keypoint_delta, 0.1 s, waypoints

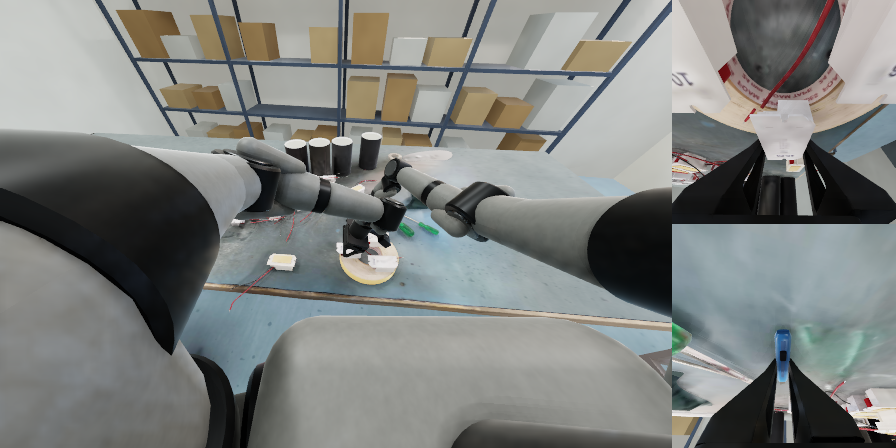R 157 534 576, 1 96 29, -100 2 -4, 13. L 36 500 366, -34 94 -1, -1 -2 -100, 42. Base. Camera 547, 0 72 69, 100 -1 0

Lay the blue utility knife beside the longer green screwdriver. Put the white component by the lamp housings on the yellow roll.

R500500501487501499513501500 L501499501501502541500501457 B500500500
